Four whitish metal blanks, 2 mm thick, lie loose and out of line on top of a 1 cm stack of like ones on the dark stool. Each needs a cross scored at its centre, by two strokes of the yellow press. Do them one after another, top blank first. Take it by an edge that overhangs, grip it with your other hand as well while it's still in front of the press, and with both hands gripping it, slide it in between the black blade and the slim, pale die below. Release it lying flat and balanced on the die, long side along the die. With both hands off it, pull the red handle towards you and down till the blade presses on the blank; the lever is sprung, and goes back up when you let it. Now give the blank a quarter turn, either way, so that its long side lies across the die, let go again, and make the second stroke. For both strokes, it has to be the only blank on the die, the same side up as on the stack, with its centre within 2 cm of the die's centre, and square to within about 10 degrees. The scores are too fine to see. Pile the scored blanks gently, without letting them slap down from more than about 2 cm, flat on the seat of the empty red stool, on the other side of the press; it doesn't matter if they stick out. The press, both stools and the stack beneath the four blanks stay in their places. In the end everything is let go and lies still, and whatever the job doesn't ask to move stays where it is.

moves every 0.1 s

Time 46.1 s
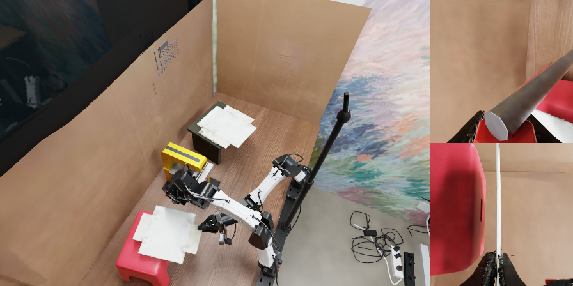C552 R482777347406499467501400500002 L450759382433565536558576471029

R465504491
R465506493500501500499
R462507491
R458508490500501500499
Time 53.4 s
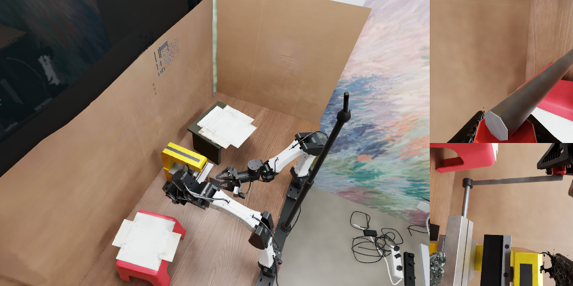C552 R505778407402505483496400498083 L450759382433565536558576471029

R530499534499501500500
R530501533499501500500
R530502531499501500500
R530503530499501500500
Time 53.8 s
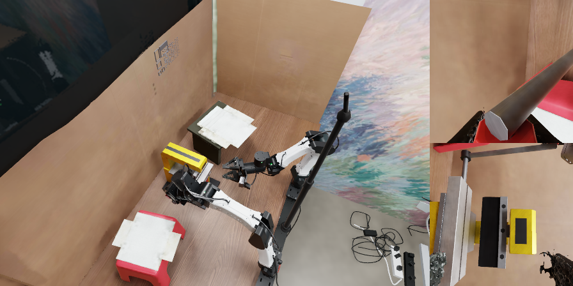C552 R512777419401504487496400499083 L450759382433565536558576471029

R530504530499502499500
R530505530499502499500
R531504529500502500500
R531505529500502500500
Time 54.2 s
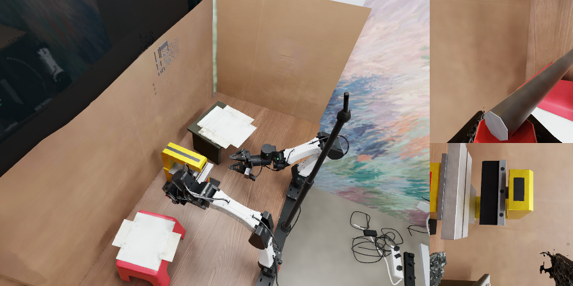C552 R522776433400503495497400500083 L450759382433565536558576471029

R531507527500503500500
R530507527500503500500
R530509526500503499500
R521509514
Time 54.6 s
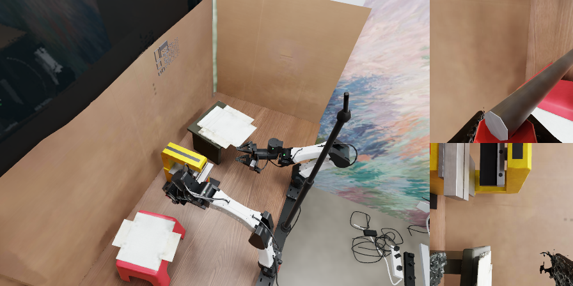C552 R531776446400502503498400500083 L450759382433565536558576471029

R521508513500501500470
R524510518500503499470
R530511526499506499486
R522509514
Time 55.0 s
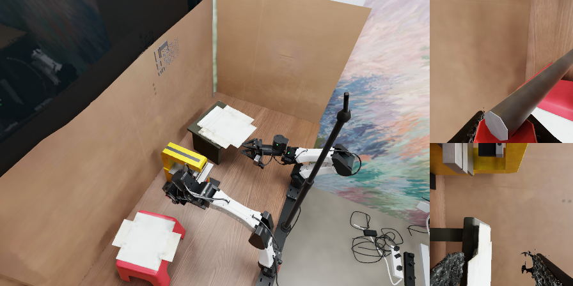C552 R538775455401501512499400500054 L450759382433565536558576471029

R521510513500503500500
R524512517499504499500
R529513524499507499500
R520511513499503499500
